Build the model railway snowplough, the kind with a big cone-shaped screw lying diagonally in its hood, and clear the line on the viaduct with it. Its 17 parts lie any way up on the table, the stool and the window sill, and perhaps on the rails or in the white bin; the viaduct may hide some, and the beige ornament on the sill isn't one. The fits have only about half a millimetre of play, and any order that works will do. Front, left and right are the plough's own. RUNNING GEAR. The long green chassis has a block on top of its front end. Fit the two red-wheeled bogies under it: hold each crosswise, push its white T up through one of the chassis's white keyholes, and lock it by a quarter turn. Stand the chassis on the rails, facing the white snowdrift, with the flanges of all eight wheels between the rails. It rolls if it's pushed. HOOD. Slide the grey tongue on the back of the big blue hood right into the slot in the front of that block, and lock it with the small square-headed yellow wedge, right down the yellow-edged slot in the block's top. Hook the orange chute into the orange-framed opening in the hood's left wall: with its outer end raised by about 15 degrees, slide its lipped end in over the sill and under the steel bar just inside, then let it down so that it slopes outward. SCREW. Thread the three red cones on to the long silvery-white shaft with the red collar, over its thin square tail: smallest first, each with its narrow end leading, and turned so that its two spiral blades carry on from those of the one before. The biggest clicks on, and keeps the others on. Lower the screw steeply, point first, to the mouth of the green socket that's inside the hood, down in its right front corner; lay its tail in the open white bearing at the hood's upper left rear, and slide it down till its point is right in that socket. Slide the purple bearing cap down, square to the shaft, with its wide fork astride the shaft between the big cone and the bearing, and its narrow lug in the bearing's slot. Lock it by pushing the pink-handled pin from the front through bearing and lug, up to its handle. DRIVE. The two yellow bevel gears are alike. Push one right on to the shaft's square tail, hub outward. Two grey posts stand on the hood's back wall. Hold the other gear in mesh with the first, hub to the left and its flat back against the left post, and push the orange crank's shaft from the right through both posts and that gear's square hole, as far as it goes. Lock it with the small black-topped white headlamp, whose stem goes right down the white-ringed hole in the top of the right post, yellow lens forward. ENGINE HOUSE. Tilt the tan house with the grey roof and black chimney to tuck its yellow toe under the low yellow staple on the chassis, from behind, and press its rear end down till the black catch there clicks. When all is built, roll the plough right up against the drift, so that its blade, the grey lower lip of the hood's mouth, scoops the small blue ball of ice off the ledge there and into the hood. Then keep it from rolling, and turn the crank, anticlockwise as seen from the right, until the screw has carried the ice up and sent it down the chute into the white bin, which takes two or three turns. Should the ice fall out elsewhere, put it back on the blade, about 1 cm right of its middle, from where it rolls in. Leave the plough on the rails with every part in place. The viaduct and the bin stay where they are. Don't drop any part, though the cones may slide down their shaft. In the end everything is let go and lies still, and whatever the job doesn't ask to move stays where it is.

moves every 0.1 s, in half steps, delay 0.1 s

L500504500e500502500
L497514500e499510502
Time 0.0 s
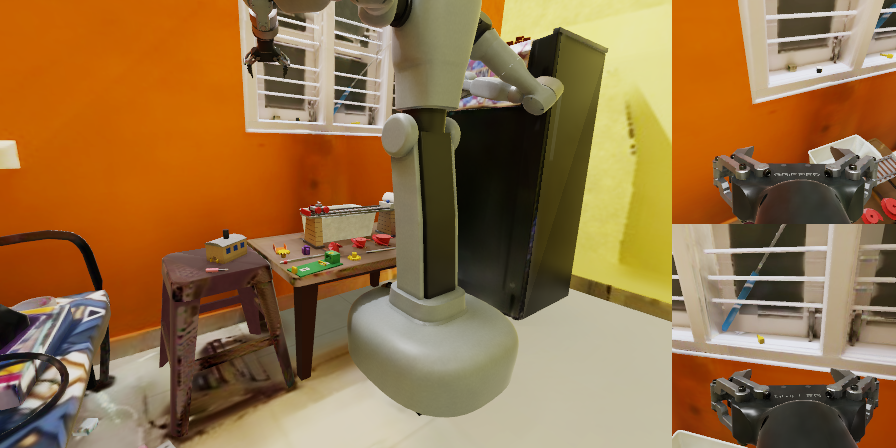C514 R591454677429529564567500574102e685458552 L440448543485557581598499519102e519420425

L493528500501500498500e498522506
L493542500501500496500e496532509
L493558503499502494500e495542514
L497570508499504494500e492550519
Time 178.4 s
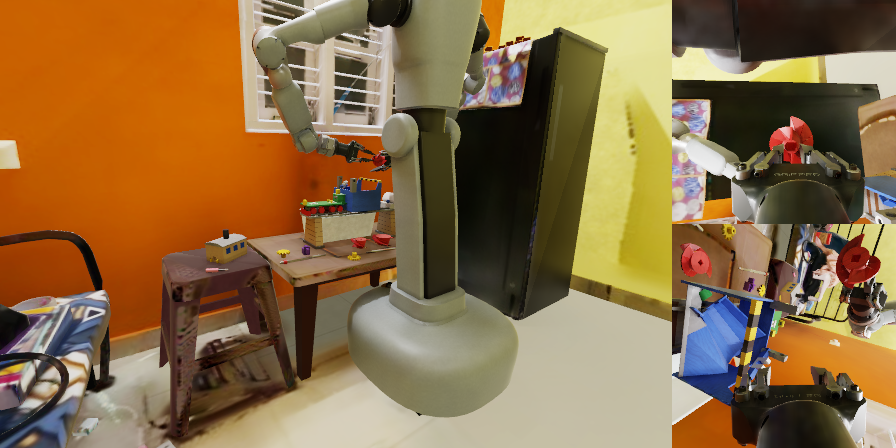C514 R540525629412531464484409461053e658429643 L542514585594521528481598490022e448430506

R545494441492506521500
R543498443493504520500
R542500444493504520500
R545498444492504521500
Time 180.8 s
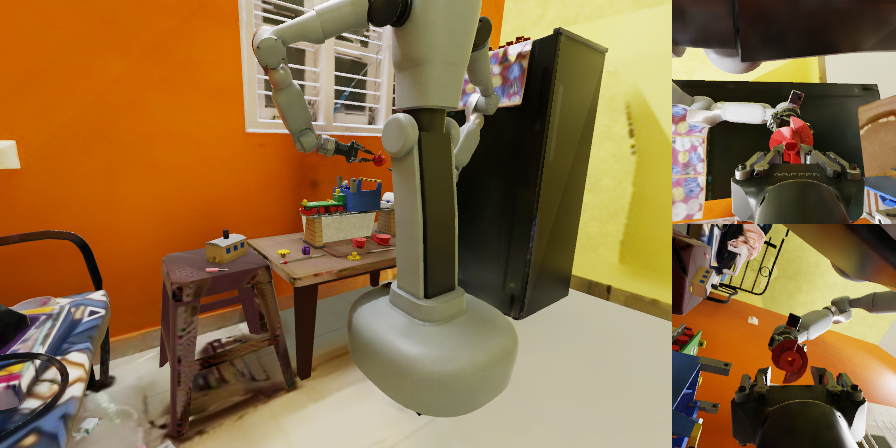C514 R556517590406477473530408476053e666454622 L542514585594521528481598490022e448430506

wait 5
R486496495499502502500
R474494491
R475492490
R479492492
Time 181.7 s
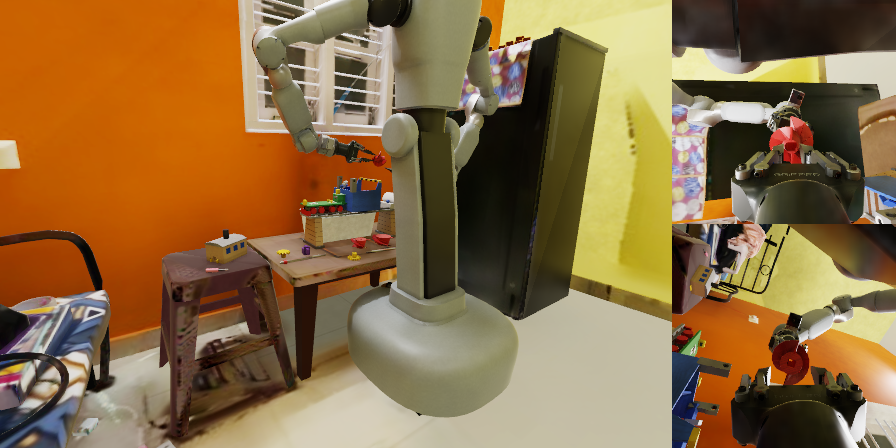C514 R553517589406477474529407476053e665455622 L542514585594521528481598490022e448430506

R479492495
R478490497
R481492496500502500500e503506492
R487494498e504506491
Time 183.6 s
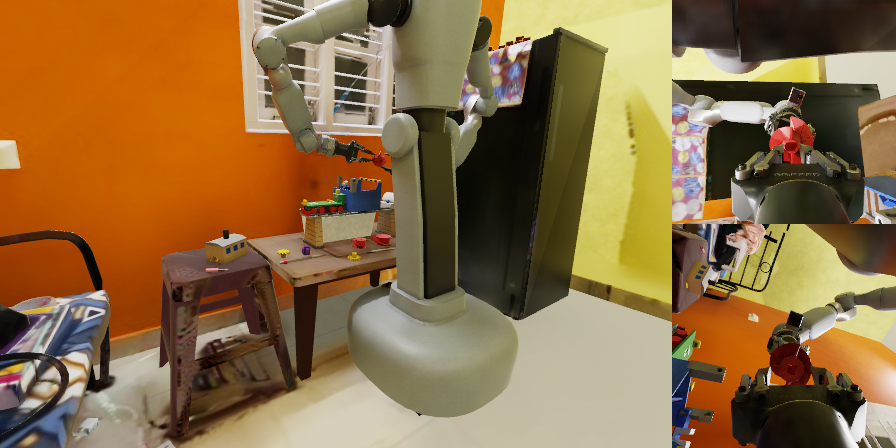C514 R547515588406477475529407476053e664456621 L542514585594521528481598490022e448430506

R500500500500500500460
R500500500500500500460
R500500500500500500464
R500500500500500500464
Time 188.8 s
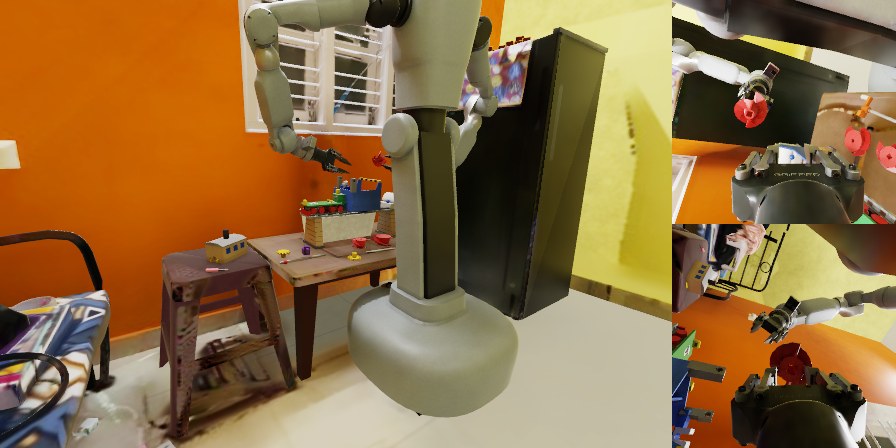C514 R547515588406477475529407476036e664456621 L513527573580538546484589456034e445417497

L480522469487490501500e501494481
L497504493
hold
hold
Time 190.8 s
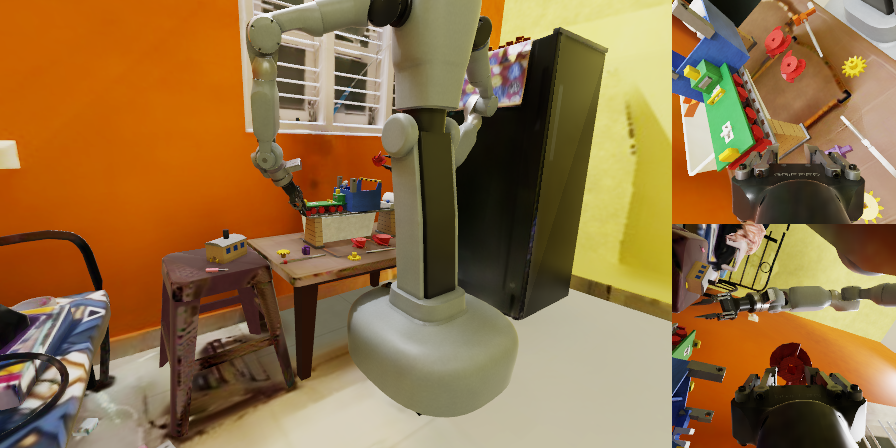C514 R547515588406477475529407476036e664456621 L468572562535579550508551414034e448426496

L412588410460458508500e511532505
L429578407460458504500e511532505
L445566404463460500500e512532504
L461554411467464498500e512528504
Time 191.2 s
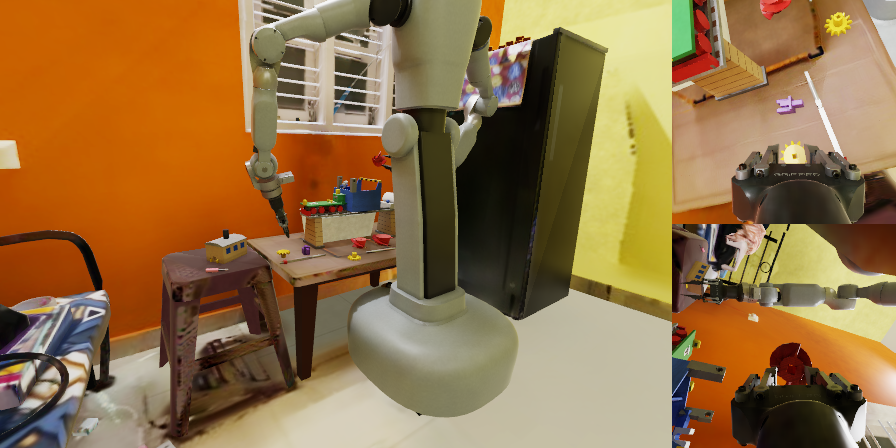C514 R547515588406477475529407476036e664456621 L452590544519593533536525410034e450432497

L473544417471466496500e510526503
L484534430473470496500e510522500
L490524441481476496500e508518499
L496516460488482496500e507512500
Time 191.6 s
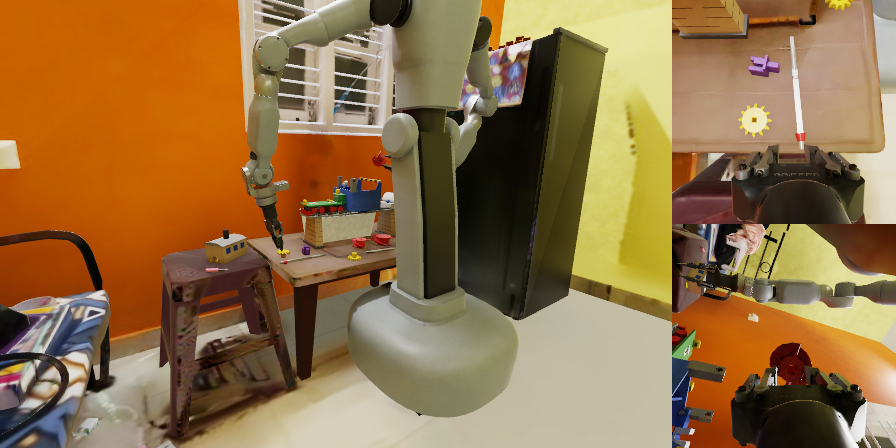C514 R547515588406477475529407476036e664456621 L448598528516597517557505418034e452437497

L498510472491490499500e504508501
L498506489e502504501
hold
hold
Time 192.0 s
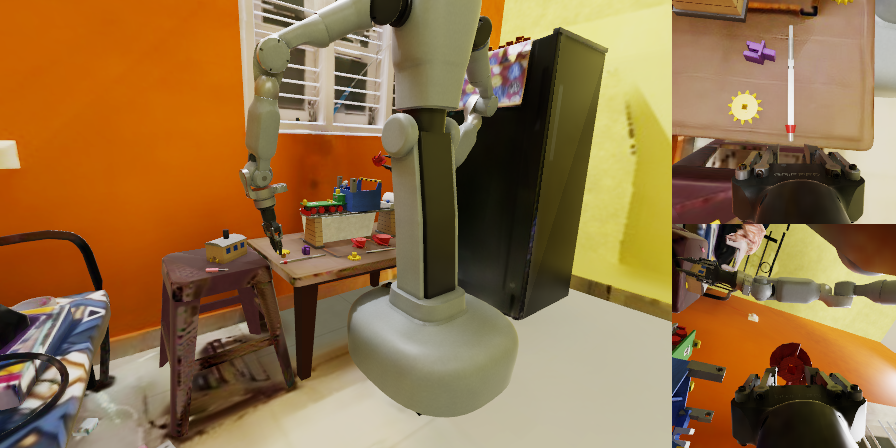C514 R547515588406477475529407476036e664456621 L448599524516598514562501422034e453438497

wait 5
L502510501500502500494
L503516502498502499494
L505518503498500499495
L500516503
L502514501
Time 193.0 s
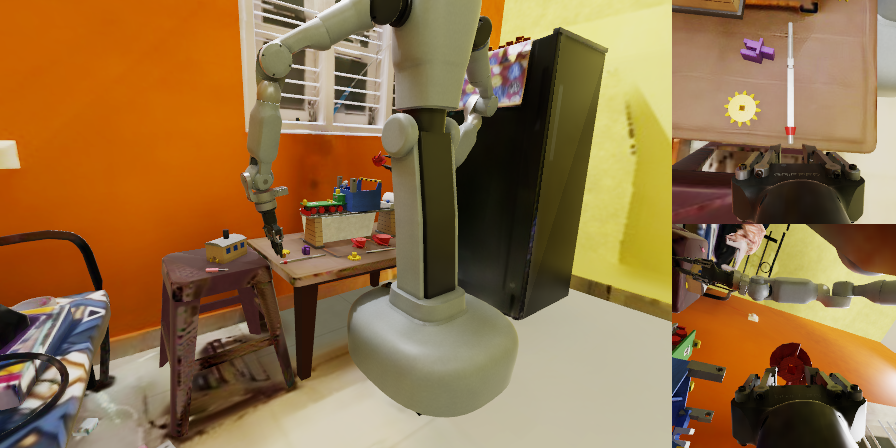C514 R547515588406477475529407476036e664456621 L449603524517598513562500422029e454441499

L500510503
L500510503
L500510503
L500510503
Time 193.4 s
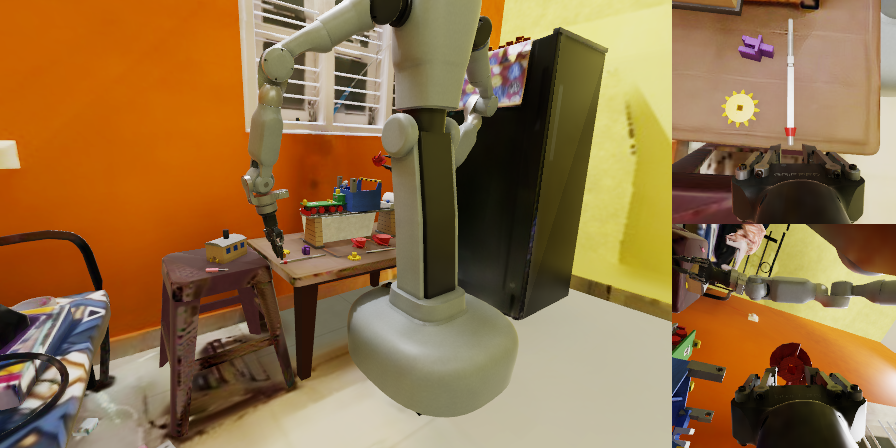C514 R547515588406477475529407476036e664456621 L449605524517598512562499422029e455444501

L500510503
L500510503
L500508503
L500508503
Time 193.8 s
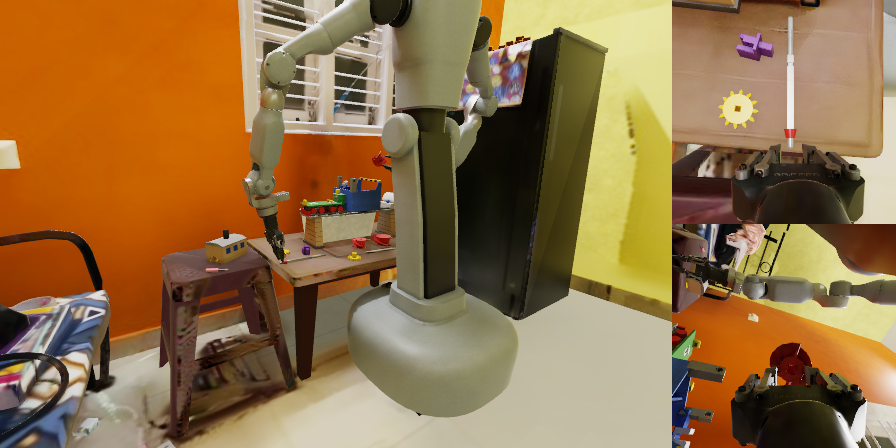C514 R547515588406477475529407476036e664456621 L450607525517598512562499422029e457446502

L502508501
L500508503
L499508504
L499508502
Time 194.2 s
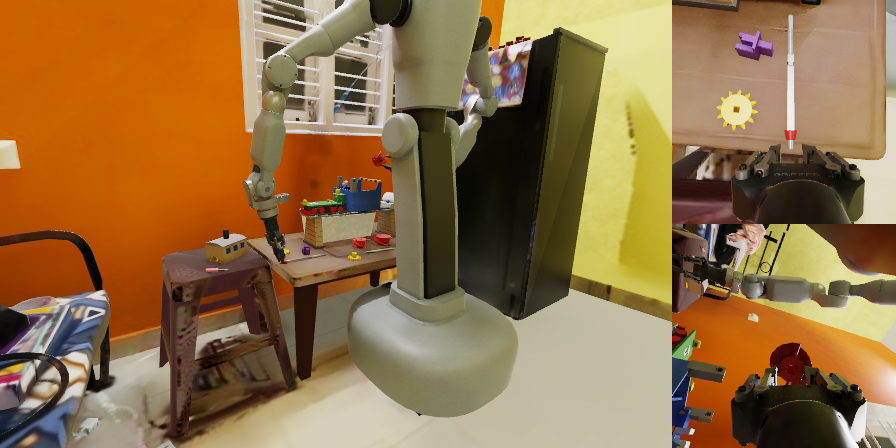C514 R547515588406477475529407476036e664456621 L450609525517598512562499422029e458447503

L502508501
L502508501
L500504503
hold
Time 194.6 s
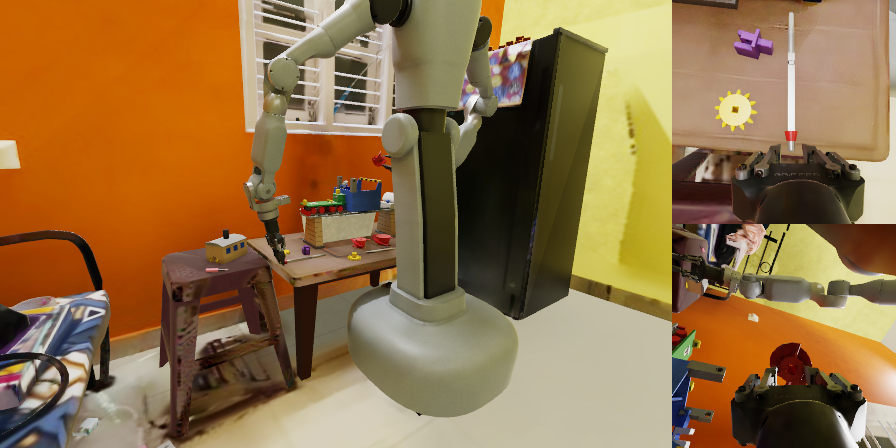C514 R547515588406477475529407476036e664456621 L450610525517598512562499422029e459449503

hold
hold
hold
L500500500500502500471
L500500500500502500471
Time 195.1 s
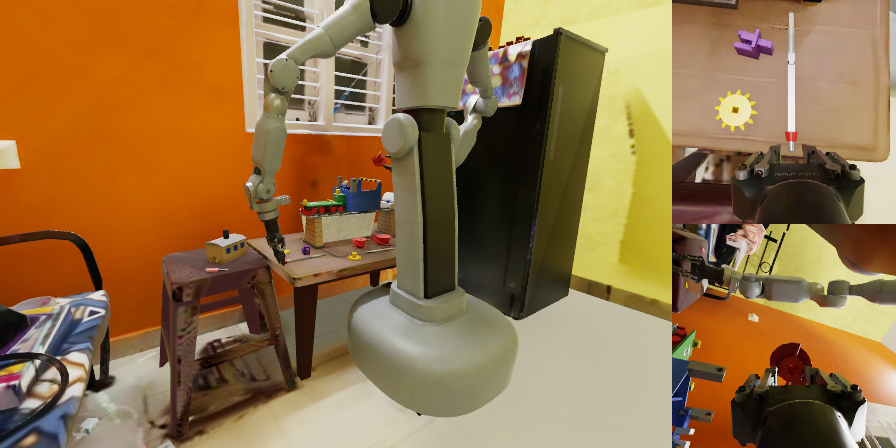C514 R547515588406477475529407476036e664456621 L450610525517598513562500421024e459449504

L500500500499500502482
L500500500499500502492
L500500500500502500492
L500500500500502500492
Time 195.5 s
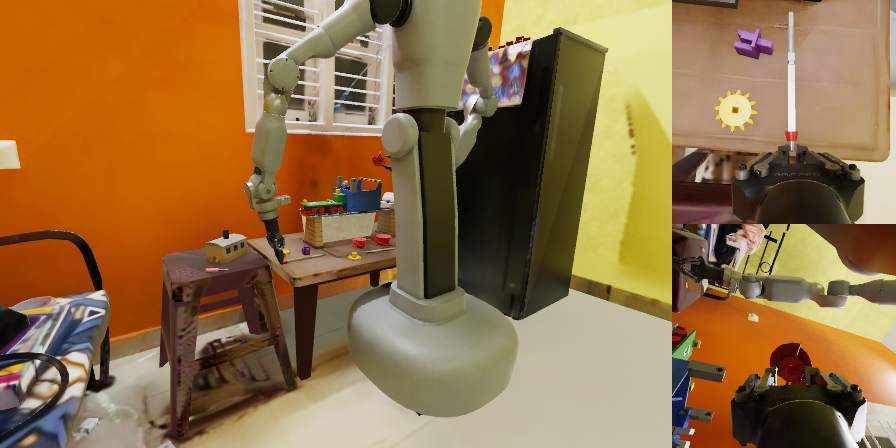C514 R547515588406477475529407476036e664456621 L450610525516598512562499421010e459449504

hold
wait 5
R495490504502498494490 L500490500
R491480509505498489490 L500480500
R492470514507498487490 L497472500
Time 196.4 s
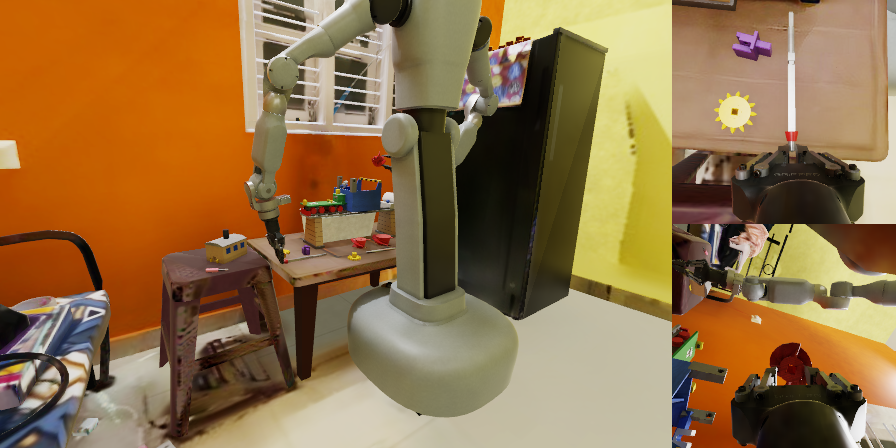C514 R546514588405481475526407475036e666454622 L450609525516598512561499421010e458448503

R493470510506498485490 L500472500
R494472508505498489490 L503478502
R494470508504496491490 L507478505502500497491
R493474507505496486490 L509474509
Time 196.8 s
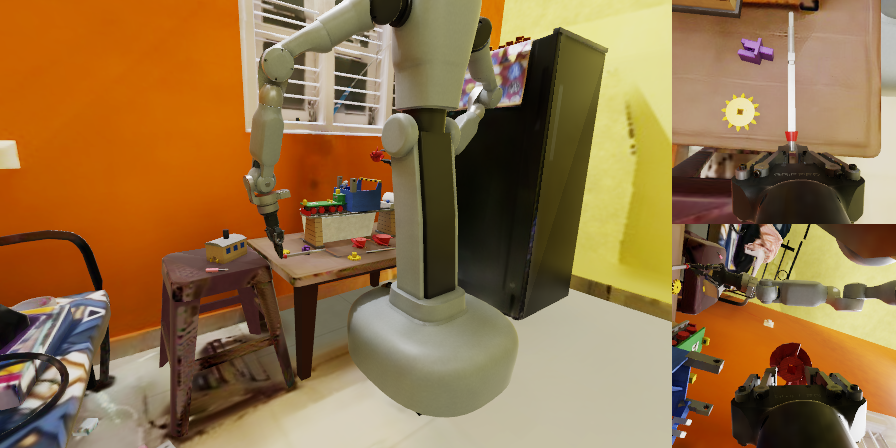C514 R544509590404491473517406471036e670445626 L450604526517598512561499421010e455443501

R492470511507498487490 L507472507502500497491
R493470510507498487490 L511472508503500495491
R494474508507498487490 L510476507
R494474508504498491490 L509478511502500494491
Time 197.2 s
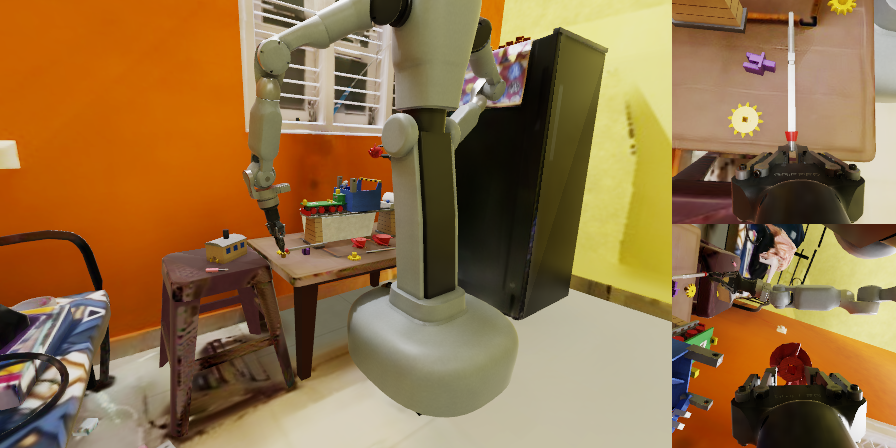C514 R542505592404502471508406467036e674437629 L451599527519597514561500421010e453438499

R494478505503498492490 L513478516503500492491
R494480508504498491490 L512478518506500492491
R494478508504498491490 L512478518506500492491
R493478510506500492490 L512478518505500493491
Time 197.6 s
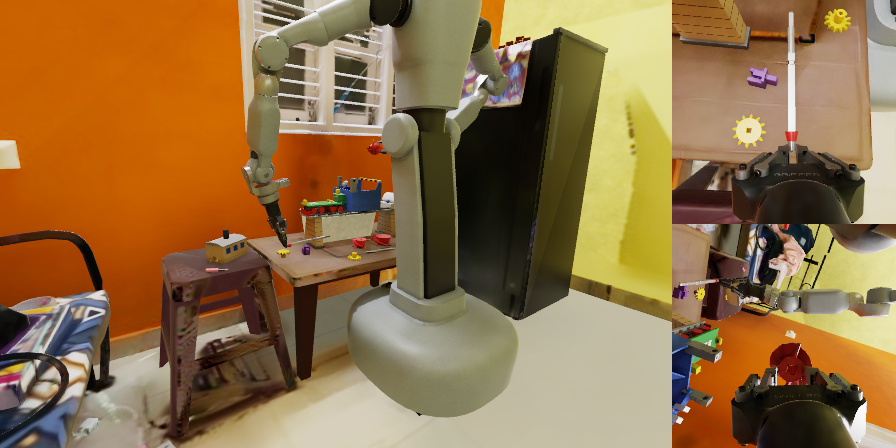C514 R541502593405510470501406465036e677432630 L454595530524596516561499420010e452436497

R494478508506500492490 L510478520505500493491
R494478508504498491490 L513478519505500493491
R493478510504498491490 L512478518505500493491
R492478511505498493490 L513478519506500492491
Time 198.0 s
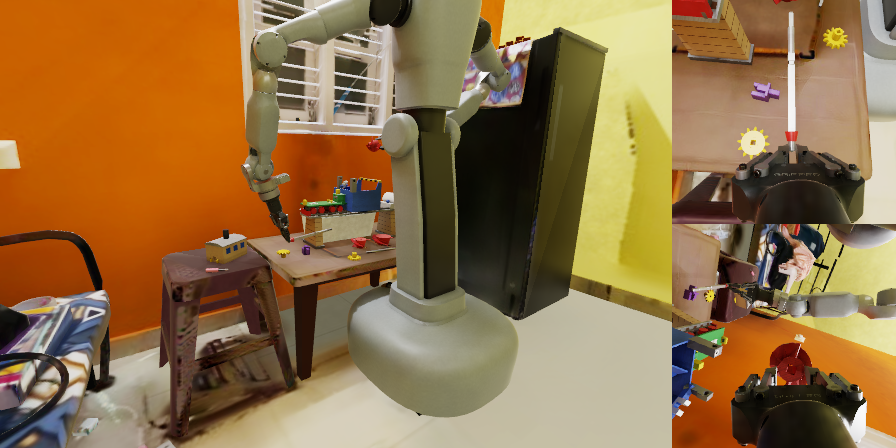C514 R540498594407518469495408462036e679427630 L456591534528594519560498420010e451434497

R494480508505498493490 L513480519506500492491
R493482510504500491490 L512480518506500492491
R493480510504500491490 L510478520506500492492
R494478508505498493490 L510478520505500493491
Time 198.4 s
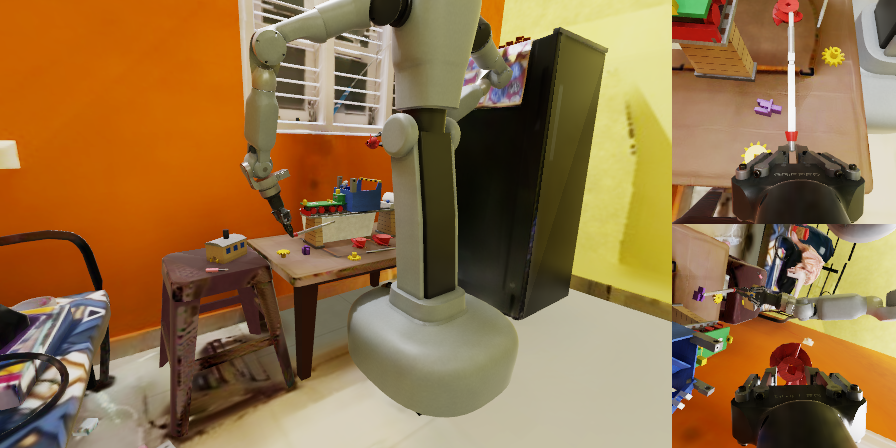C514 R539496596408525469489409460036e680423630 L459587538533591523560498420010e450432496

R494480508505498493490 L512480521505500493491
R494482508505500493490 L512482518505500493491
R493480510505500493490 L510480517505500493491
R494482508503500492490 L510478517506500492491
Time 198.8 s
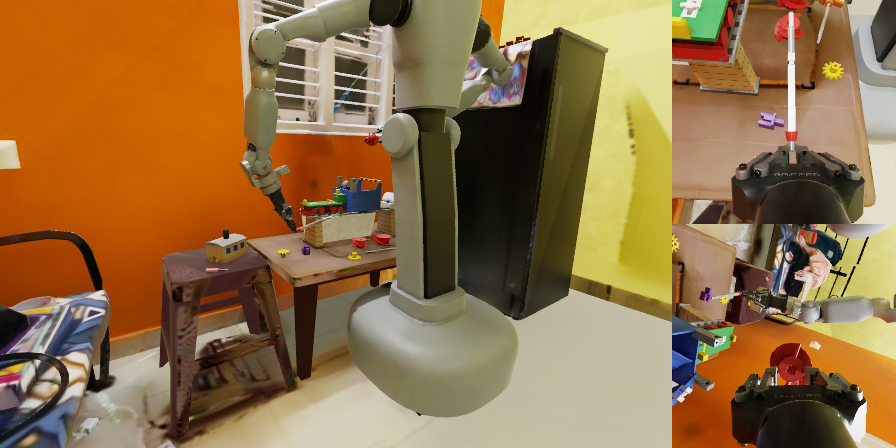C514 R538493597410531469484411457036e681421630 L462583541538589525559498419010e450431496

R493480510505498493490 L512478521506500492491
R494480508506498492490 L510480520505500493491
R495480511506500492490 L510480520505500493491
R494478508503498492490 L512480518506500492491
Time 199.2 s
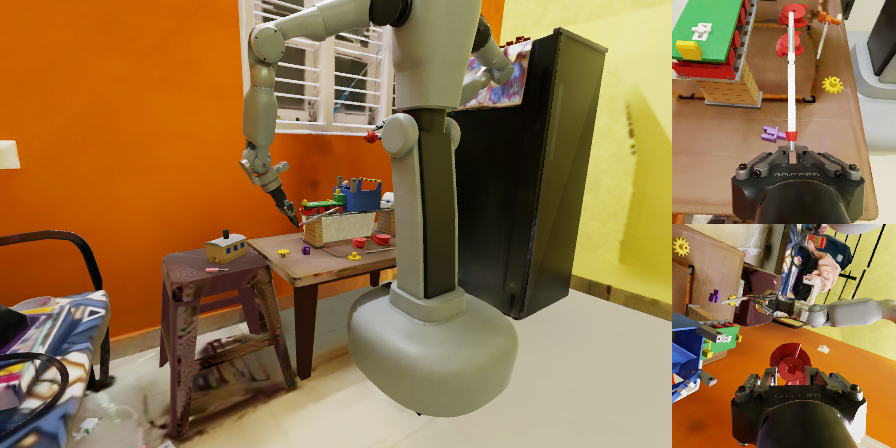C514 R537490598413538469479414454036e681419631 L464579545542586528559498419010e450430495

R494480508503498492490 L510478520506500492491
R493482510505500493490 L506482516503500495491
R494484508505500493490 L507480517505500493491
R494482508506498492490 L513478519506500492491
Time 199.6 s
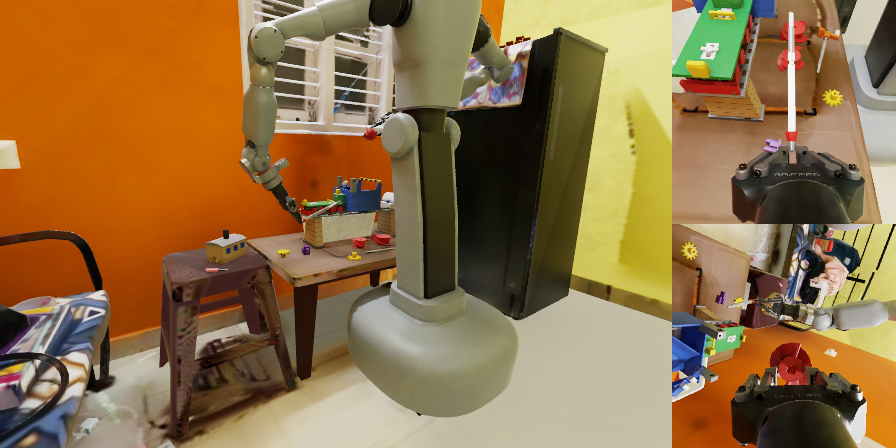C514 R536487599415544469474416453036e681417631 L467576549547583531558497419010e449430496

R493480510506498492490 L509480519505500493491
R491478509505498493490 L510480520505500493491
R491480506505498493490 L510478520506500492491
R493480507505498493490 L512478518506502492491
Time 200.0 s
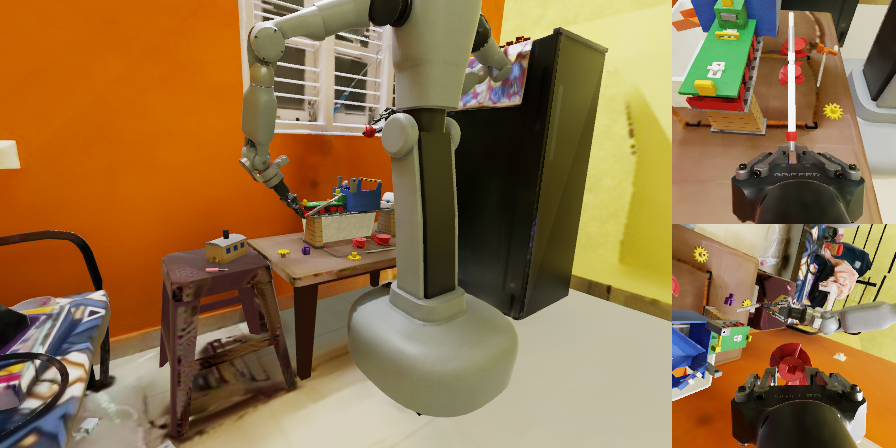C514 R535484601419550470469419450036e680416633 L470572552551579533558497418010e449429496

R494480505505498493490 L509480519505502493491
R493482507505498493490 L508482520505500493491
R492480504503498492490 L509482521505500493491e504506491
R491480506505498493490 L510482520505500493491e504506491
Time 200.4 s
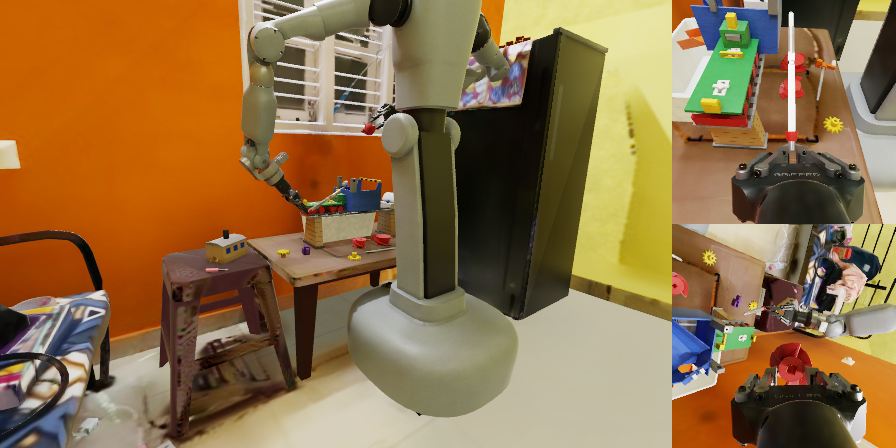C514 R534481602423556470465422448036e678415634 L472568556556575535556497418010e449429496

R491480506505498493490 L510480517505500493491
R493482507506498492490 L511480515505500493491
R493480507506498492490 L512478518506500492491
R493478507505498493490 L510478520506500492491
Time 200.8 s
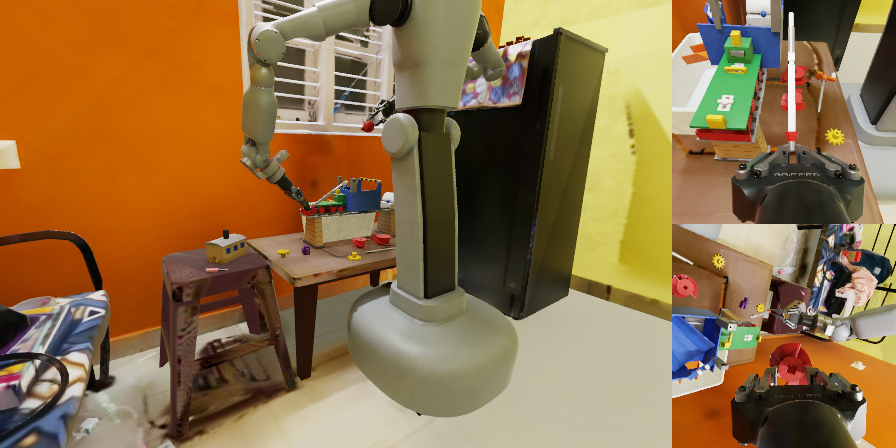C514 R533479603427561471460426445036e676414637 L475564560559571537556496417010e450430495

R493480507505498493490 L510482520505500493491
R493482507505498493490 L509482519506500495491
R491482506505498493490 L510480520506500495491
R493482507506498492490 L512480518505500493491
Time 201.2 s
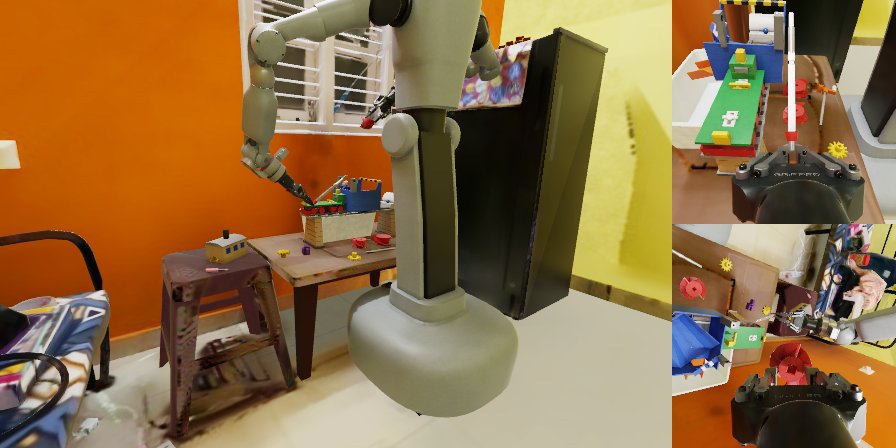C514 R532475604431566472457430443036e672413640 L477560563563567540556497417010e450431496

R493482507506498492490 L512478521506502492491e506512492
R491480509505498493490e478500514 L512478521506502492491e509514491
R493482510505498493490 L510480520505500493491
R492482511505500493490 L512482518505500493491
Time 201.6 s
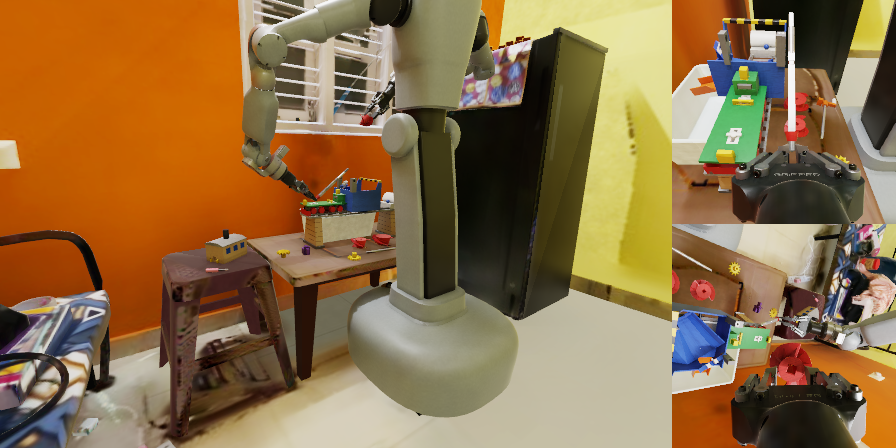C514 R531472605435571473453435440036e667413643 L480556567566562541555497416010e450432495

R491482509506498492490 L515480520506500492491
R491482509505498493490 L512482518506500492491
R491482509505498493490 L508482516505500493491
R492484511504500491490 L508482516505500493491
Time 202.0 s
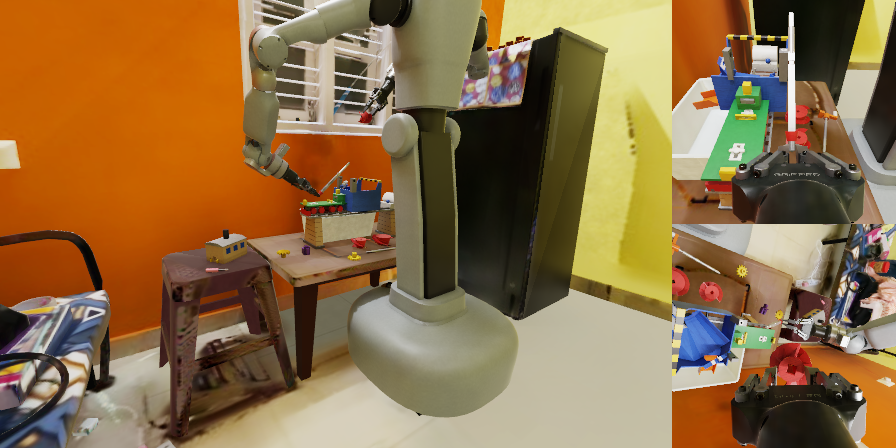C514 R530470606440576474450439438036e662411646 L483553571570557543554497416010e451433496

R490480510506498492490 L513480519505502493491e507516493
R492480511505498493490 L512480521505502493491e509518491
R493482510505500493490 L509480521506500492491
R492482511506500492490 L509482519506500492491
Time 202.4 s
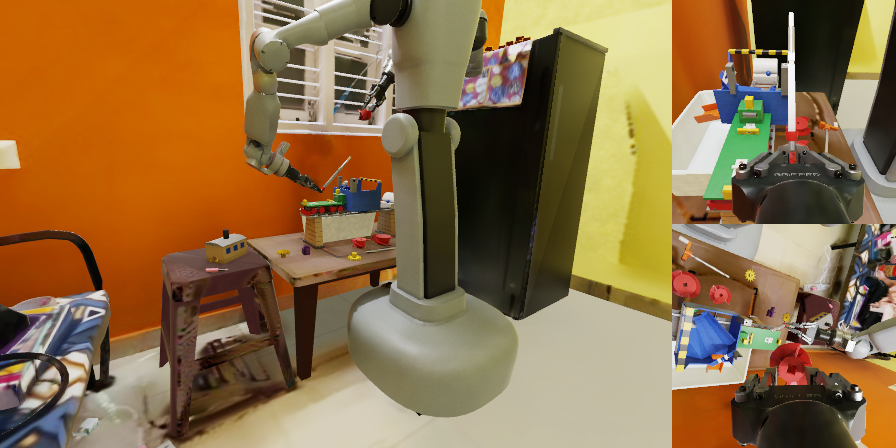C514 R529467608446580476447444436036e657408649 L486548575573552544553497415010e452435495

R491482509506498492490 L510482517505500493491
R490482510505498493490 L510484514503500495491
R493484510503498492490 L513482516505500493491e509514494
R492484511505500493490 L514478522506500492491e510518493
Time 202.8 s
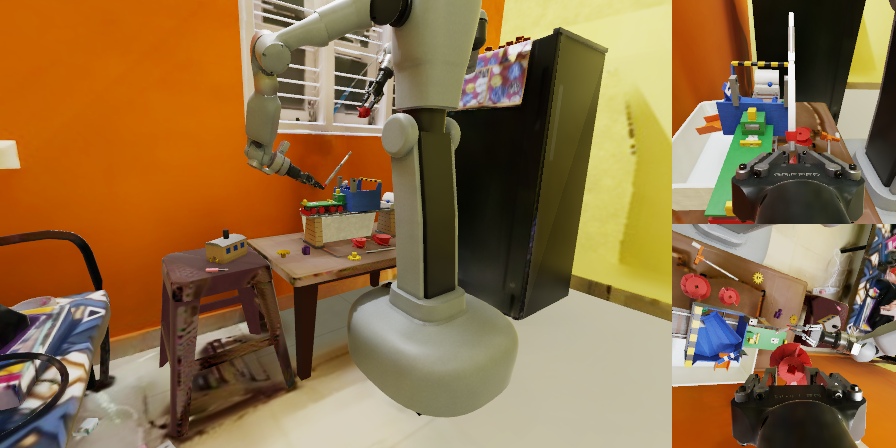C514 R528464609451584477444450434036e651405652 L488545578575547545553497415010e452437496

R490482510505500493490 L513480519506500492491
R493482507503498492490 L510482517505500493491
R492482511505498493490 L510482517505500493491
R492484511506500492490 L510480520506500492491
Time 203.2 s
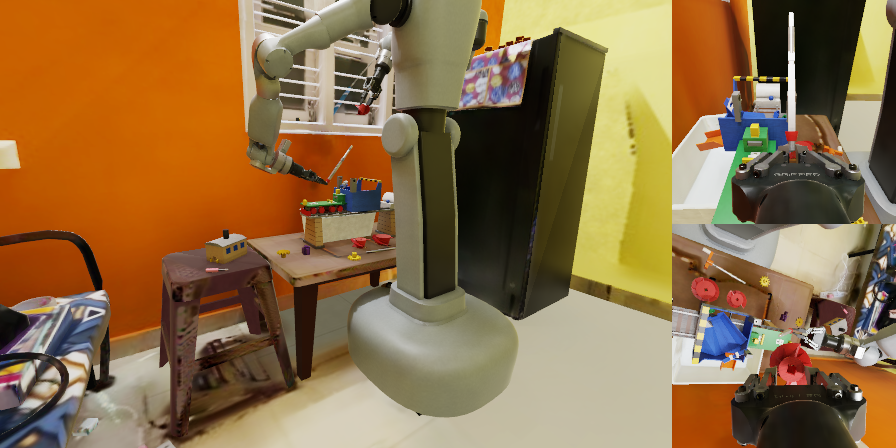C514 R526461610456587479442454433036e645402654 L491541582578542547552497415010e454439496

R493484510506500492490 L510480520506500492491e511520498
R493486507505498493490 L507484517503500495491e512520494
R495492507502498494490 L507484515503500495491
R494498505502500494490e483474503 L510482517505500493491
